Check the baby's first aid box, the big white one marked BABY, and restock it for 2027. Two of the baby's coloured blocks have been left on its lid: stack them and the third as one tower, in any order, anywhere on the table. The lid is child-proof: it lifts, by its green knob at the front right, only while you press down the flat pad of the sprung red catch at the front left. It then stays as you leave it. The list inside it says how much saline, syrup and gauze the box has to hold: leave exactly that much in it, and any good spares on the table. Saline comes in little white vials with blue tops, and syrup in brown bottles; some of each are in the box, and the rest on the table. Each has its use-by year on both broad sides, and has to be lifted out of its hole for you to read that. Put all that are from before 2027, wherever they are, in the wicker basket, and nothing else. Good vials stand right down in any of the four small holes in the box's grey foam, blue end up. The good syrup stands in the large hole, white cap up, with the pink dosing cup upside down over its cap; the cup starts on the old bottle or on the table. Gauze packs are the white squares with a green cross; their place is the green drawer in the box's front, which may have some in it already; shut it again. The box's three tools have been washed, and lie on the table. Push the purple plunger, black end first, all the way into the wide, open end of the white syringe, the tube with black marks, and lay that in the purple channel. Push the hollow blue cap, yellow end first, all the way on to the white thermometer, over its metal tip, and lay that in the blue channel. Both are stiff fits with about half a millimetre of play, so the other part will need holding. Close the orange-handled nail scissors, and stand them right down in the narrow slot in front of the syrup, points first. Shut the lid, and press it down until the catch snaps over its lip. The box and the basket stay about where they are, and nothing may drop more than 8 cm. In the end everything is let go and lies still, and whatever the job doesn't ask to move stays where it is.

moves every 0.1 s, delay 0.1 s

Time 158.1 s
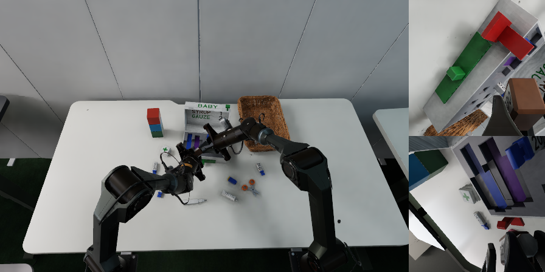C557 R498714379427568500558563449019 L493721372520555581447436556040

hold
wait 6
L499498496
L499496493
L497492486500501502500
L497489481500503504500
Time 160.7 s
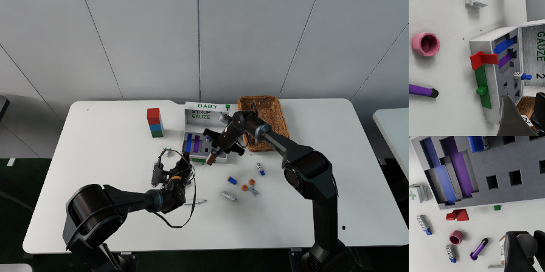C557 R512708373471596500591528469019 L481711354514563576531424557024

R531486517513504479490 L498504487499516519500
R529492521515505480490 L501506491499516519500
R527496524516505481490 L503508494500516519500
R523501527518503483490 L504510497500516519500
R519504529519502484490 L505513500500515520500
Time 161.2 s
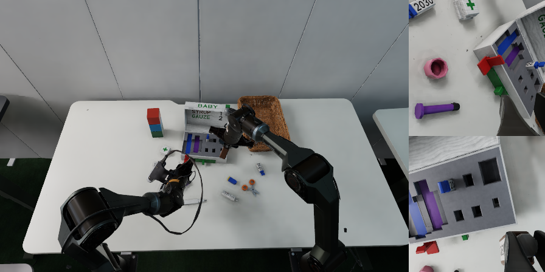C557 R523706380498598519595508469019 L479711352513565575560435547024

R514505529520500485490 L506516502500516521500
R510505528521498486490 L508514505501516520500
R503505527521495488490 L508513506501516519500
R499504526521493489490 L508512507502516519500
R491502524520490490490 L507512507502516520500
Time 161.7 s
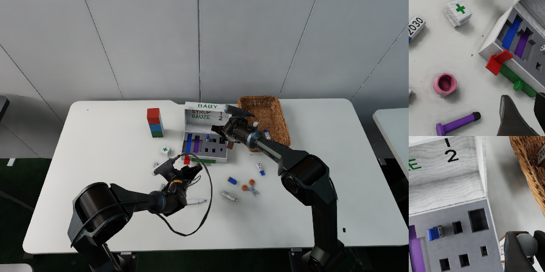C557 R527706390513588546596500474019 L480716353510569572584456531024

R486500522520488491490 L506512508502516520500
R482502517517488493490 L505512508502516519500
R482504512513489495490 L505512508501514517500
R485505507509492496490 L504509506501511513500
R488507504506494497490 L504509506501510513500
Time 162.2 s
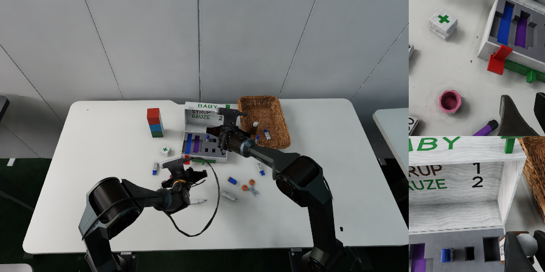C557 R521706395512575565599495488019 L481720356507570571597478512024

R490509502504495498490 L504509505501510512500
R491510501503496498490 L504509506501510512500
R493510500502497499490 L504509506501510512500
R495509500 L504509506501510512500
R496507500 L504507505501508509500
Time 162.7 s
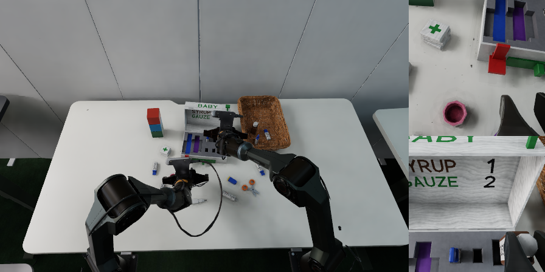C557 R519709395509572568600495492019 L482723357506571571600494498024

R497506500 L503505504501506507500
R497505500 L503504503501504505500
R497504500 L502503503501503503500
R497504500 L502502503
R497504500 L502502502
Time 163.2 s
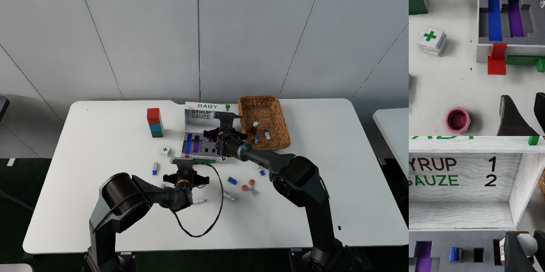C557 R519709395509572568600495492019 L483724358505570571600500492024

R498503500 L502502502
R499502500 L502502502
L502501502
hold
hold
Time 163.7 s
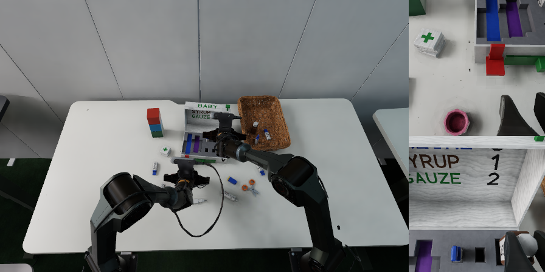C557 R518710395509572569600494492019 L483724359505570571600501491024

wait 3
R499501500
R499502500
R499502500
R499502500
R499502500
R500503500
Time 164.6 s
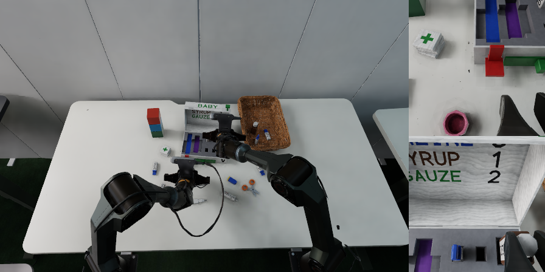C557 R518711395509572569600494492019 L484724359505570571600501491024

R500506498
R501509497
R501511497
R501511497
R500511496
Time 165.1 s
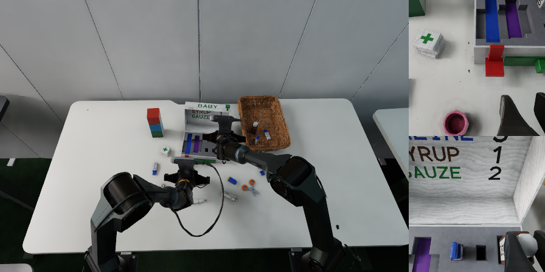C557 R518713395509571570600495493019 L484724359505570571600501491024

R501512498
R501514500
R502515500
R502513501
R501510502
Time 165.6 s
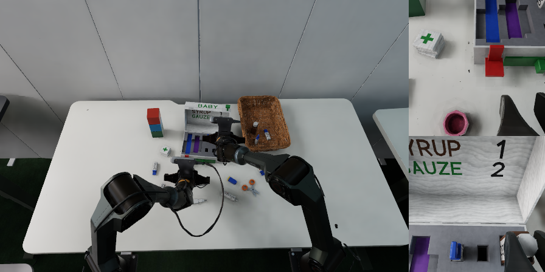C557 R518716395508571570600495494019 L484724359505570571600501491024

R501506502
R501504502
R501502502
R501502502
R501502502
R501502502
R501502502
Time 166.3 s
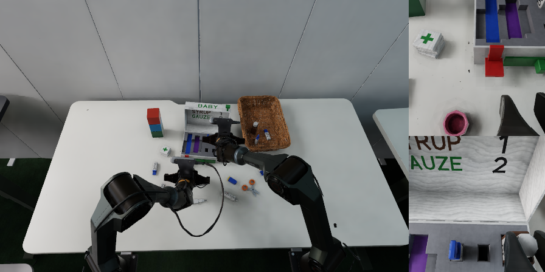C557 R517717395508572569600495494019 L484724359505570571600501491024

R501502501
hold
R500501500500501500514
R500501500500501500512
R500501500500501500507
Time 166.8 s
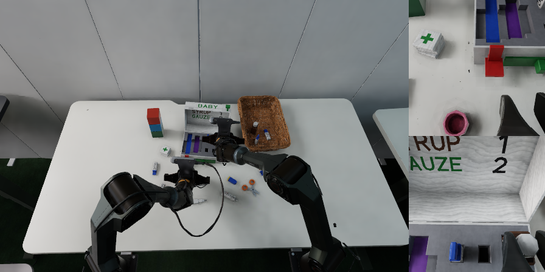C557 R517719395509572569600494493030 L484724359505570571600501491024

R501496501
R501494501
R501494501
R501494501
R501495501
R501496501
R501497501
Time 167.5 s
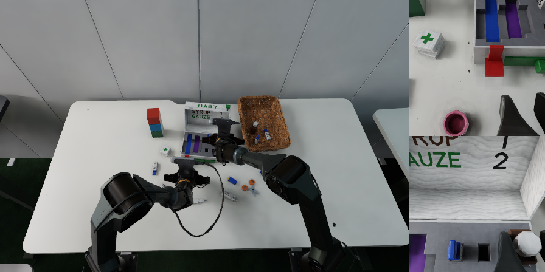C557 R517718395509572569600495493030 L484724359505570571600501491024

R501498500
hold
hold
hold
hold
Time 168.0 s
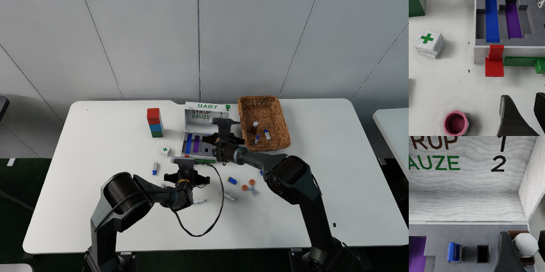C557 R518718395509572569600495492030 L484724359505570571600501491024

R499497498
R498493497
R498486493499497499500
R497481489498495499500
R498481484497490498500
R499484480496486497500
R497490476495480497500 L499499495
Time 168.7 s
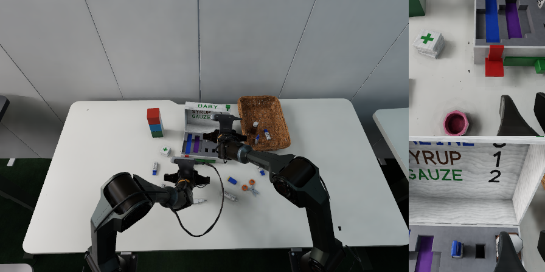C557 R519709392506572569600494497030 L484724359505570571600501491024

R496493475496476497500 L498498490
R495494473497474498507 L494496479
R497494472498474498507 L491493470499500500500
R497494470499474498500 L492493470
R497494469500474499500 L494495474499499500500
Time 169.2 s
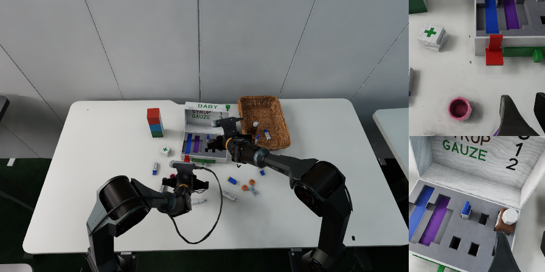C557 R518703381487575565595491530036 L482723352506570571599502490024

R499503465500474498500 L505499491
R500512462499474498500 L514503505
R502522460497477497500 L522506518
R503527461496480497500 L525510524
R504527464496483497500 L523511525
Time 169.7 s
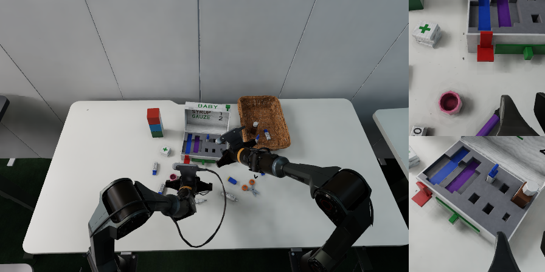C557 R520707366470577556581489558036 L488723354505570572600502491024

R505527464496484498500 L519512521499500500500
R506526462496484498500 L516512518
R506526460496483498500 L515512516
R503518471497487499500 L511509509
R503517470497488500500 L508507505
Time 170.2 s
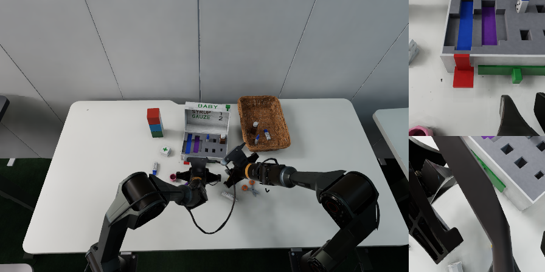C557 R524717352464582545567489574036 L495727363505569572600502492024

R505517466497488501500 L506507503
R506518462497487501500 L505507504499501499500
R504514470498490501500 L504506502
R503511475498492502500 L503504500
R503508478498493502500 L503502499
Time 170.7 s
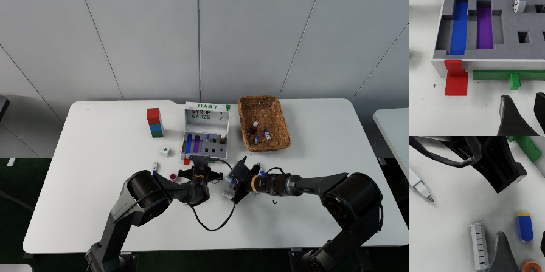C557 R527722340459583537556491582036 L496729365505569572600503491024

R503508478498493503500 L503502499
R502507480499494502500 L503502499
R501506482499494502500 L503502498
R501504486499496502500 L502502498
R500503487499496502500 L501501499
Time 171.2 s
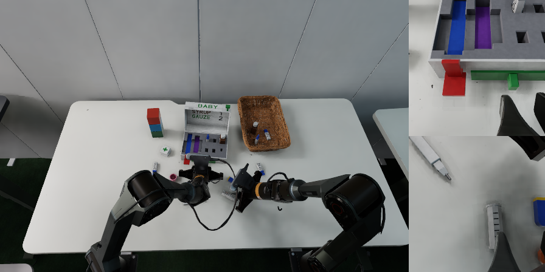C557 R529724334456584533551493586036 L496729365505569572600502491024

R500503487499496502500
R500503487499496502500
R501503487499496502500
R500503490499497502500
R499502492
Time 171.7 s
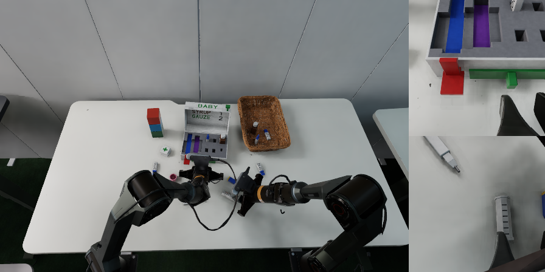C557 R530725331455584531549494587036 L496729365506570571600501491024

R498501494
R499501494
R499502494
R499502494
R499501496
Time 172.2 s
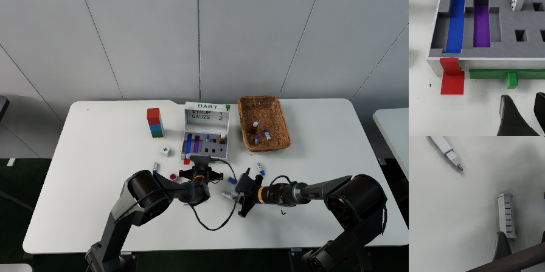C557 R530725330454583530547494588036 L496729365506570571600501491024

R499501498
hold
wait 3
L500503503
L500505506
L501508510
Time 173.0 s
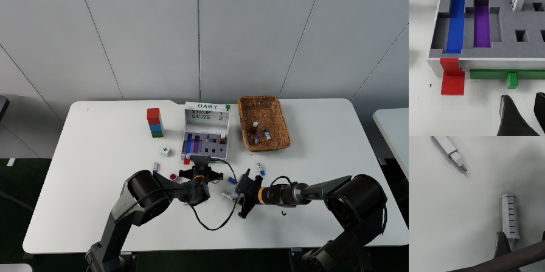C557 R530725330453583530547495588036 L496730366506570571600502491024

L502510511
L503510511
L503507507
L502506506
L502505506
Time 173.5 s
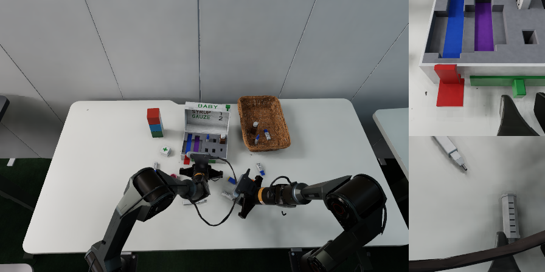C557 R530725330453583530547495588036 L496733369505570571600502491024

L502506507
L502506508
L502504505
L502503504
L502503504
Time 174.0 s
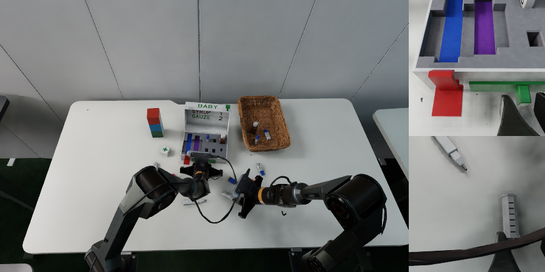C557 R530725330453583530547495588036 L497735371505570571600502491024

L502503503
L501502502
hold
hold
hold
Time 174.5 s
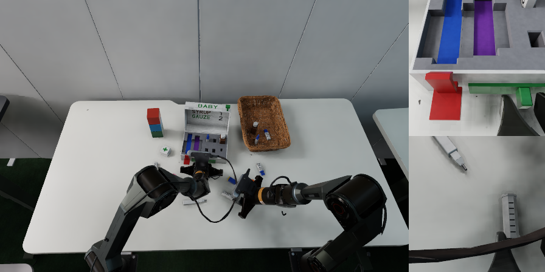C557 R530725330453583530547495588036 L497736372506570571600502491024

hold
L501500501500500500476
L501500501500500500476
L500500500500500500490
L500500500500499500491
L500500500500499500491
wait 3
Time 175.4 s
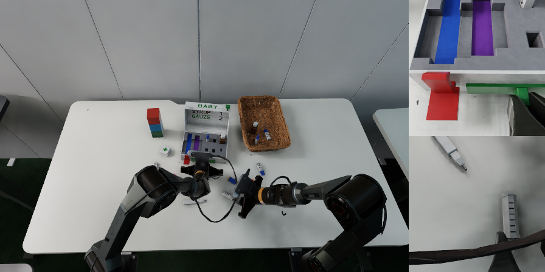C557 R530725330453583530547495588036 L497736372506570571600501491010

hold
L500500498
L501500495
L500500489
L500500483
L499501478
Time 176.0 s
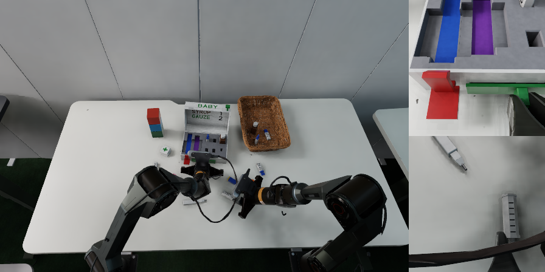C557 R530725330453583530547495588036 L497736371505570571600501491010

L498501476
L498501478
L498501483
L498501485
L498501486
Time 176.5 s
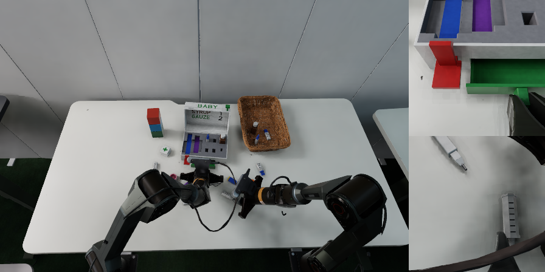C557 R530725330453583530547495588036 L497736365505570572600501492010

L498501486
L498501486
L498501486
L498501487
L498500490
